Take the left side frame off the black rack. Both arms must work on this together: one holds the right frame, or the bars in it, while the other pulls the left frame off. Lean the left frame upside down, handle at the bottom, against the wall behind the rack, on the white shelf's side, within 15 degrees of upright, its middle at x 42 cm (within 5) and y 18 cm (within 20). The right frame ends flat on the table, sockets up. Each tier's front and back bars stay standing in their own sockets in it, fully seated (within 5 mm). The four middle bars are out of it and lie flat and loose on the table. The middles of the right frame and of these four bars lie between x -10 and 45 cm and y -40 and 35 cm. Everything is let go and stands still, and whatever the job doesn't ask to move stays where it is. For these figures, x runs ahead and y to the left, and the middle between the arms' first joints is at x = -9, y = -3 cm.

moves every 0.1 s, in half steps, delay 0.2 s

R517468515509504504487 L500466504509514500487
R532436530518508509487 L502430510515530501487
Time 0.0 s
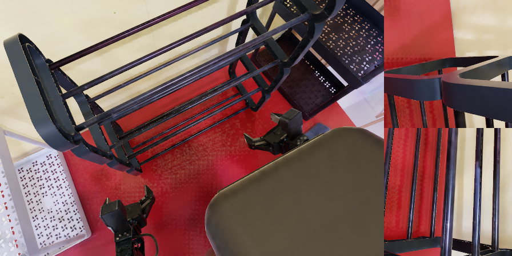C574 R550677306450557565581504559107e620618201 L451680256474559577595501531107e492618138

R543426535521510508478e538466499 L494414508518534505477e422458463
R544428533521510508485e547466508 L494414508519534503484e424458468
R544426533521508506479 L496418507518536505478
R544428533521510508485 L496418509518534505485
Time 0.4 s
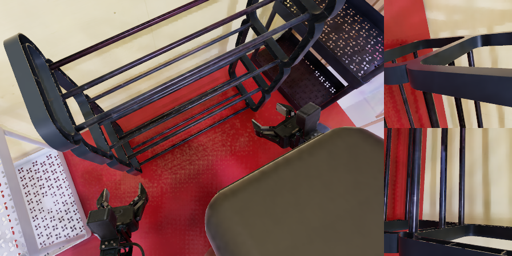C574 R555664312450545574584503554087e623614200 L453666258491549587599497512087e485613134

R543426535521510508478e530474506 L496418509518532505478
R543426535521510508485e541472516 L494416508518532505485
R524458519512504504491 L494450504510520503491
R509490504 L492484503503504504500
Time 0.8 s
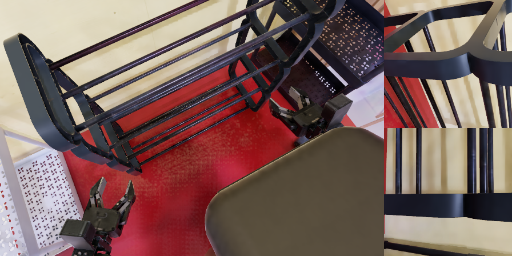C574 R563648319453529584587501548061e628609200 L453649260514537592599498485062e475609131

hold
hold
hold
hold
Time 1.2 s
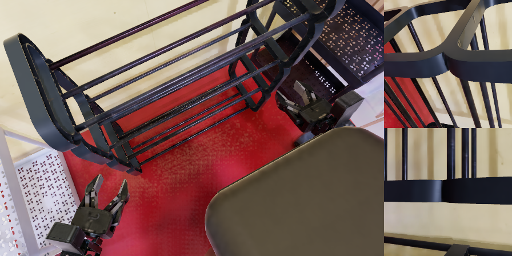C574 R565645321454526585588501548056e630608202 L452645260518535592598500481057e472608132

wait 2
R492508516500500500494 L505508516500500500495
R485512526500500500494 L508514529500500500495
R481510529e522524549 L510514530
R487504518e529508541 L504510518
R485504512501496498483 L504508515500502500491
R487504513500498500483 L503508517500500500491
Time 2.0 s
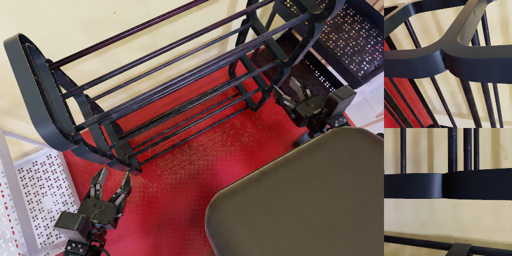C574 R564647326455526585588500547051e632612208 L454647265518534592598500481053e469612134

R488504514502500501489 L504506515500500500494
R491504513 L503506513
R492504512e509508522 L503506513
R492504512e509508522 L503506513
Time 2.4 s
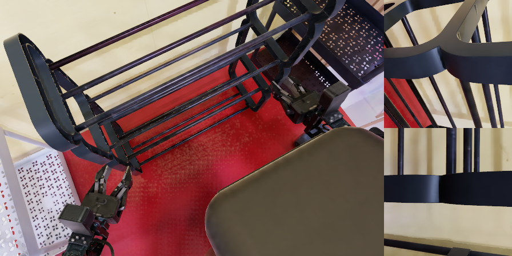C574 R562648328454526585588500547034e634614212 L454648268518534592598500480045e467615137

R491504509 L502506510
R492502507499498502466 L501504507
R494502504499500502466 L500504504
R496502503500500500479
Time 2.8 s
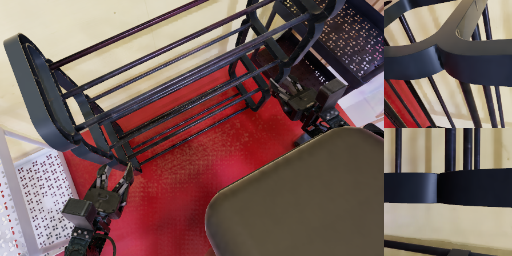C574 R561648330454526585588500547028e634615215 L455649270518534592598500480045e466616138

R499502502500500500478
R500502500500500500478
hold
hold
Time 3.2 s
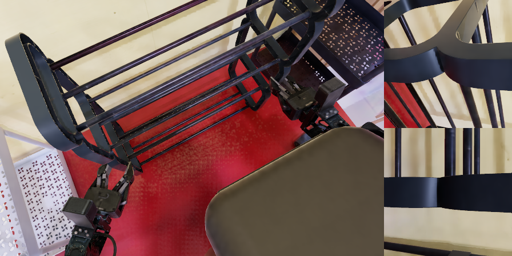C574 R560648331454526585588500548023e635615215 L455649271518535592598500480045e465616138

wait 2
R510500498 L513500496500510500500
R520500496 L525500490500518500500
R535500493500498500490 L537500485500526500495
R544500493 L546502480500532500495
R547500492499498497490 L548502480500536500494
R545500491 L549502478500536500500
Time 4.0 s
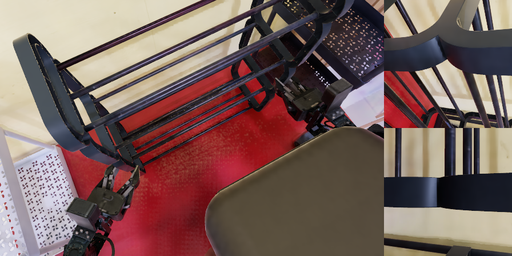C574 R565648330453525584587501549023e636613213 L461649268533534588594500465042e462614138

R546500489500498500490 L549502478500534500494
R547500490 L551502479500536500495
R547502492501498498490 L550500480500536500493
R547502492 L550500480500536500495
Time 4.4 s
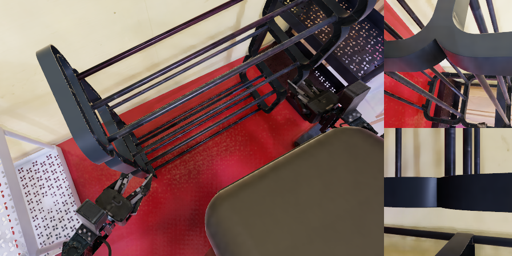C574 R573648328451526583586501550023e637607210 L472649264554534577582500442037e455612139

R547502492498498499490 L550500480500536500493
R547504492e513470496 L550500480500536500495
R539504493e513474497 L542498483500530500494
R532504494501498498490 L534498486500524500500
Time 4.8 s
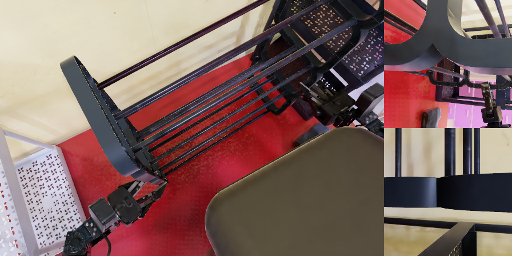C574 R582648326449525582585501552023e639602207 L482650259573534560564500423030e447611143

R520504496 L519498494500512500473
R510504498 L505498498500504500474
R504504500 L497500496500502500482
R504504500 L495500493500500500482
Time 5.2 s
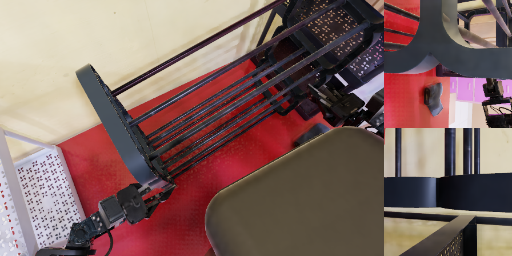C574 R586649325448525582585500553023e640599207 L487649257580535550553500415019e442611146

R504502500 L486500488500500500482
R504502500e506492505 L476498486
R506504501e508492506 L467498486
R506504501 L463498484
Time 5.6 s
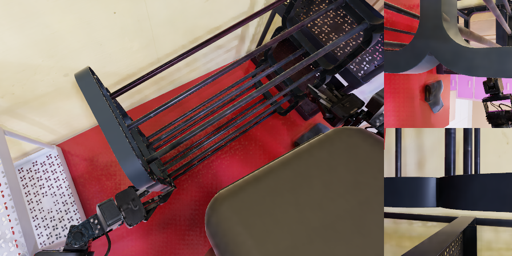C574 R586649325448525582584500554023e640599207 L486649255580534548552500414019e442610145

R503502499497502501490 L468492475506488510490
R503500499 L471486470513478522490
R499498497496508503490 L470484476514476525490
R497494496496510503490 L463486488514476525490
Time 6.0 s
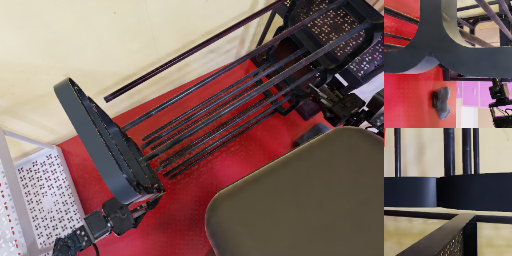C574 R587649325449525582585500553023e641598207 L479649252575538554557506418019e446606140

R494494495498512504490 L460490504513478522490
R493494496498510504490 L465496512511482519490
R493494496500510504490 L470498514510486516490
R492494498500506504490 L487494509507492508490
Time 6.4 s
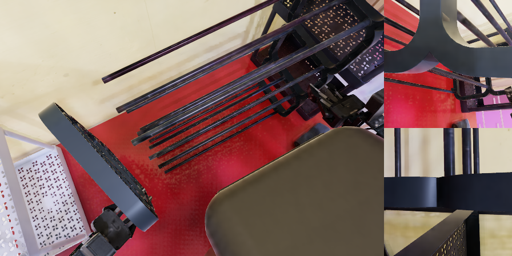C574 R587648325455527585589501546023e640598205 L471648250557544569566524429019e457602132

R492494498500504504490e508494506 L491496509505494507490
R492494498501504503490e512492508 L489498512506494510490
R490494497501504503490 L489496512507494508490
R490494497 L492496512505496507490
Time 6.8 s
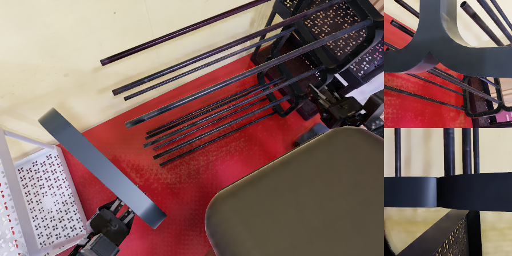C574 R587648324460527588591502541023e639598205 L467648253548546575569534436019e460602131

R492494498501504503490 L493498510505496507490
R491494500 L492496512505496507490
R491494500501504503490e504498504 L495496511504496506490
R493494501e508496506 L496496509503496504490
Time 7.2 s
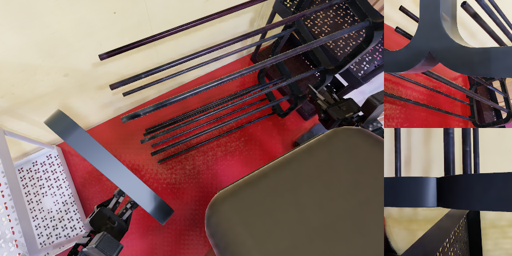C574 R586648324462526589592503538023e639597205 L464648255543546578568540439019e461603132

R492494498 L500496504
R494494499 L501496503
R494494499 L502496501
R494494499 L502496501
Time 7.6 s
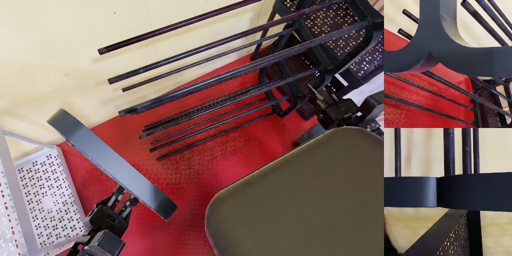C574 R586648324464526589593503537023e640597205 L464649256541546579569541440019e461604132

R494494499 L502496501
R494494499 L502496501
R496494500 L502496501
R497494501
R499494502
R499496502
R499496502
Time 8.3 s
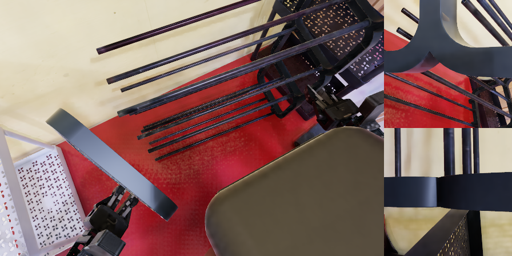C574 R585648324463526589593503537023e640597205 L464648256541546579569542441019e462604132

R499496502
R499496502
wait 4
R497498501500508500490 L488500519506492514490
R492498498500514500490 L478500536513486527490
R487502494499514502490 L482494540517486529490
R489502495499510502490 L485492539516488530490
R493502496499508502490e504502506 L488490537516488530490
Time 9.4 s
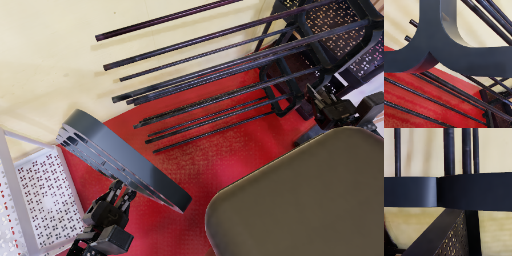C574 R585647324469526591595503531023e639598204 L460648261529545585566555448019e463606132

R495502497e510498512 L490488538516490530490
R495502497500502500490 L493486532515492532490
R497502496 L492482529515494532490
L491482527515494532490
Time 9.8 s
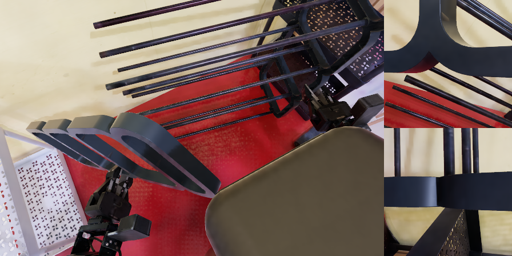C574 R583647323473526593596503527023e638599204 L456646269509539592551578463019e464611135

L487484525514494534490
Re509494509 L488484523513496531490
Re511494510 L485484521512498533490
L482486518512498535490
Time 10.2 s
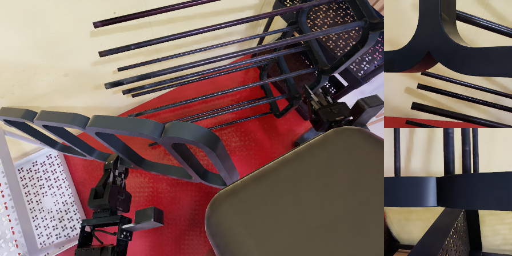C574 R583647323474525593597503526023e639599205 L454642274497529596530592474019e465614137

R501504498 L481484515512498535490e504516511
R503504499 L483486512509498536490e503512508
R503504499 L482486509506498537490
L484484505504500536490
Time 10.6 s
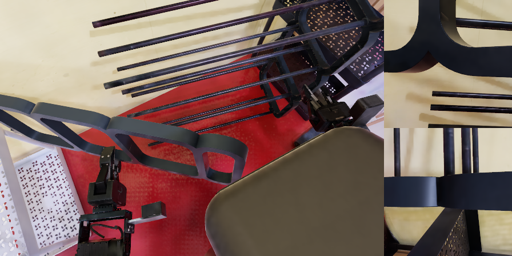C574 R583647323474525593596504526023e639599206 L450638277490520597507598481019e465616139

L484484501503500538490
L481484493501498538490
L479486487499498538490
L478482482497496537490
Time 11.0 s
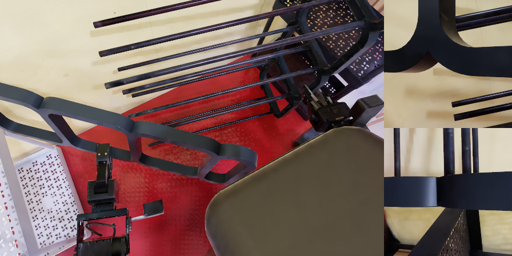C574 R583647323474526593596503526023e640599206 L447635278485513598480597484019e464617139

L475482478495494538490
L474484476493492537490
L472484475493492537490
L472484475493492537490
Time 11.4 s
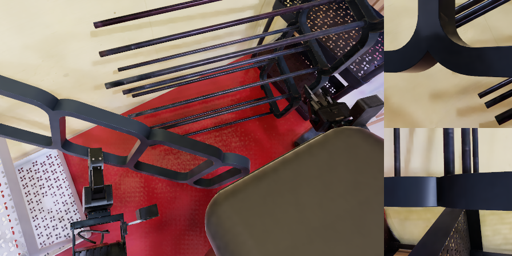C574 R583648323474526593596503526023e640599206 L442631273478510597451585480019e464612136

L469484473491490536490
L467482472489488535490
L465482471491488536490
L465482471492488534490
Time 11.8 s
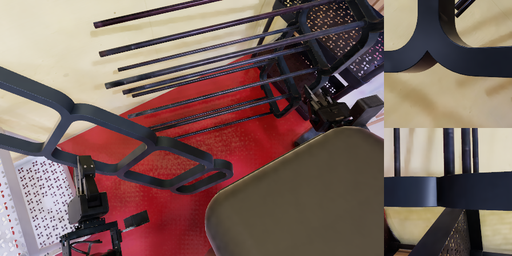C574 R583648323474526593596503526023e640599206 L437628269470510595434569472019e465609133

L463484472490486533490
L461480471489486535490
L461480471491486536490
L460480473492486534490
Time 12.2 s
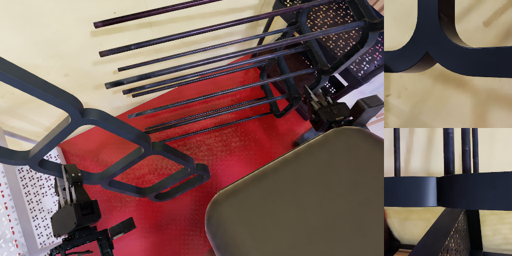C574 R583648323474526593596503526023e640599206 L429624262459507591420545460019e468605130

R499500502 L457482474490484533490
R499500506500496500490 L456482480491484536490
R498500508 L456482485492484534490e489502504
R499498515500492500490 L456482498495482533490e479516512
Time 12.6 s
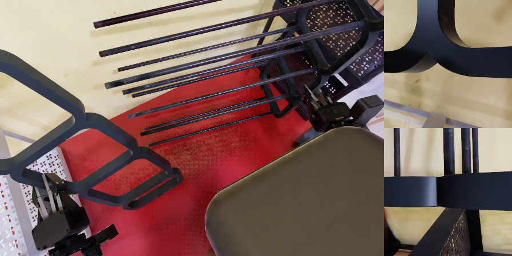C574 R583648323473526593596504527023e640599206 L421620258449501586416519449019e469604130

R499498520500490500490 L459478511496484534490
R501496525501488498490 L461484537500486527490
R501498525501486498490 L464486558504486522490
R500496522501488498490 L473484558509490518490
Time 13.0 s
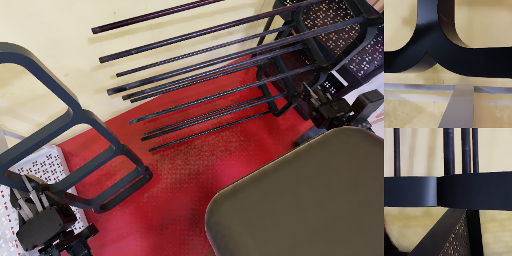C574 R583648325468526591595505532023e642599209 L413617258440493579420500439019e465608133

R501498521501492498490 L475490559510496512490
R500498518503492499490 L472500564510498507490
R500498518501490498490 L471500571513498506490
R502496514 L482496549509500504490
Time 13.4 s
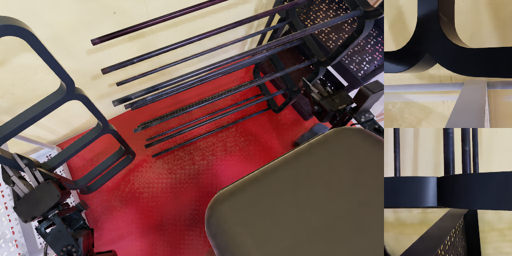C574 R582648330460526588592504540023e645599214 L406616271436482575425494434019e457621146

R501498512501496498490 L486502549510502503490
R500500509500496500490 L486514560510504503490
R501500512500496500490 L483518570511506501490
R502498510 L487508547508504502490
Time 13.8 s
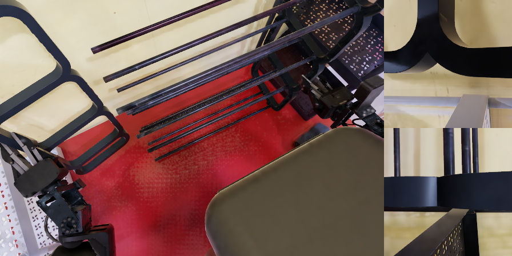C574 R582648331457527586590504543023e646599216 L403618281437477574425496434019e454628156

R502500505 L495514545506508501490
R500504504502498501490 L502528555505514498490
R500506504 L500534558504514497490e481514551
R499504502 L499522542503508499490e483508538
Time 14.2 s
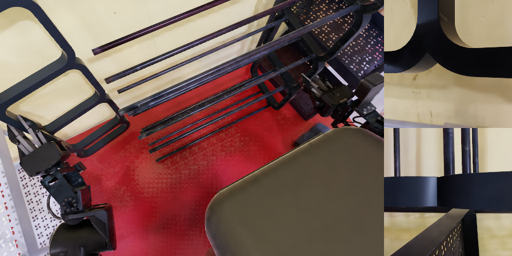C574 R582648333456526586589504545023e646599217 L402622292442473577421499439019e452634167

L501518534500508500490
R500504500 L504520531500510500490
R500504500 L502520528500510500490
R500504500 L502516523500508500490
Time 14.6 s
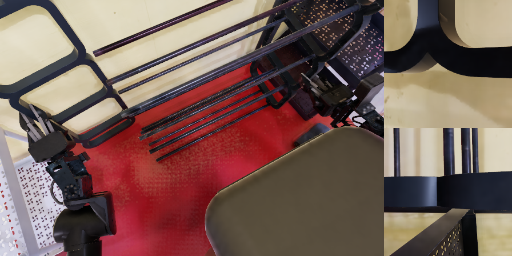C574 R582648333456525586589504545023e646600218 L402628301447474581416500446019e450636174

R500504500 L500510518502506501490
R500506500 L502508514
R500506500 L499508511501502498490
R500506500 L502506510500504500490
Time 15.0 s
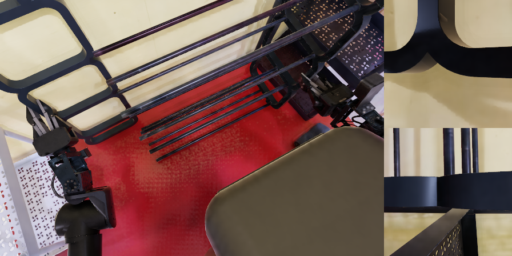C574 R582648333455525586589504545023e646600218 L403632305452474584413500450019e449637178

R501506498 L502504510
R501506498 L501506512502504501490
R501506498 L502508510
R501506498 L498506504
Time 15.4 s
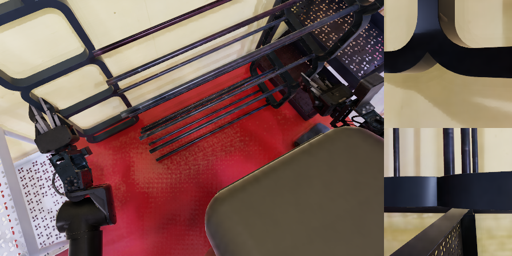C574 R582648333455525586589504545023e646601218 L403633307455473585412500453019e449637180

R501506498 L499506502
R501506498 L500506500
R501506498 L500506500
R501504498 L500506500
R501504498 L500506500
R501504498 L500506500
R501504498 L500504500
R501504498 L500504500
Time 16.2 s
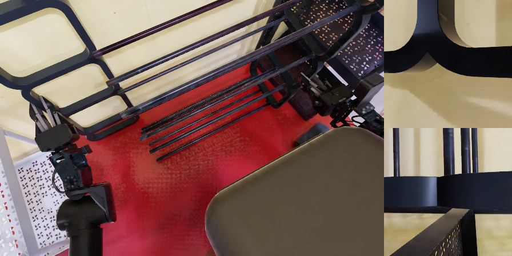C574 R582648333455525586589504545023e646601218 L403633308455473585412500453019e449637181

R501504498 L500504500
R501504498 L500504500
L502504501
L502504501
L500504500
L500504500498500499526
L502504501498500499526
L500500500500500500521
L498492499502500501506
L498492499
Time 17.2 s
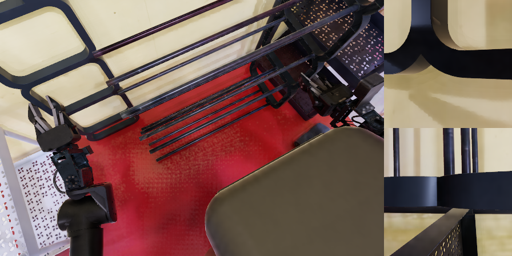C574 R582648333455525586589504545023e646601218 L403634308455475586412500453040e449637180

L500492500
L500492500
L511498479
L521504459
L529502452504506496500
L533492452506510492500
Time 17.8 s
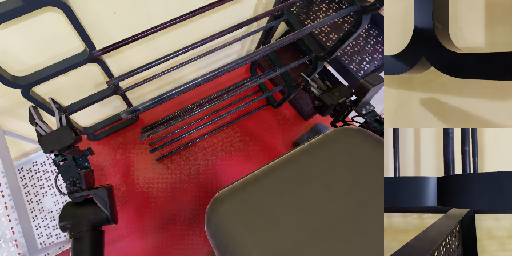C574 R582648333455525586589504545023e646601218 L406636305455475586412500453043e450637177

L536476464512518486500
L538466479516524481500
L535458484518526482500
L537458485516526481500
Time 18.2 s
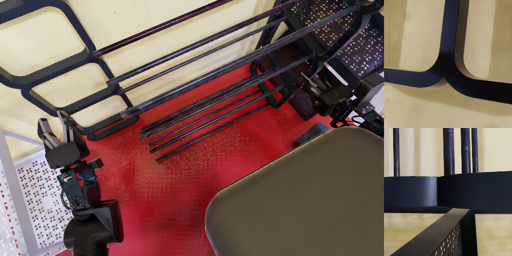C574 R582648333455525586589504545023e646601218 L413634298462474589408511463043e451635170

L538458483516526481496
L539458484516526481500
L538460486517526479495
L539460484517528479500
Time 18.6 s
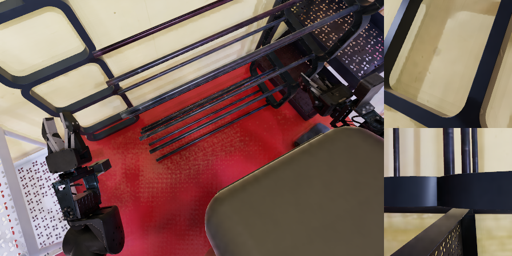C574 R582648333455525586589504545023e646601218 L420627295475468591405528484041e449632165

L539460484516526481500
L539460484516526481500
L539460484517526479500
L538460486517526479500
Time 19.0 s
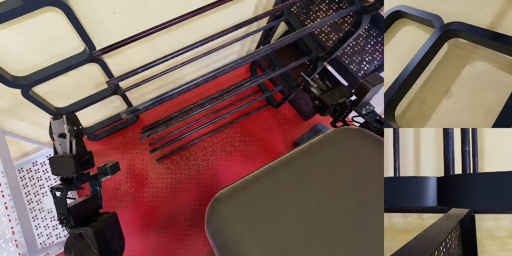C574 R582648333455525586589504545023e646601218 L428620293488461591410543507038e448629162

L538460486517526479494
L538460486516526481494
L539460484516528481495
L538460486517528479500
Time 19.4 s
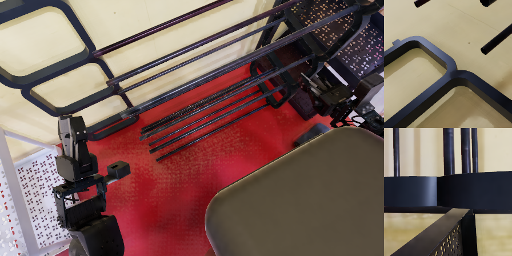C574 R582648333455525586589504545023e646601218 L436613290498451587421555529035e447627160

L541458489517526479500
L545456491516526481500
L550448498516526481500
L554442505517526479500
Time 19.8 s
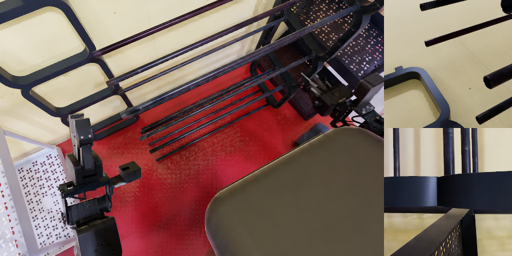C574 R582648333455525586589504545023e646601218 L445606287507441581439561550032e446627160

L565430517517526479500
L572422530516524481500
L545446518513514488500
L512474504506504496500
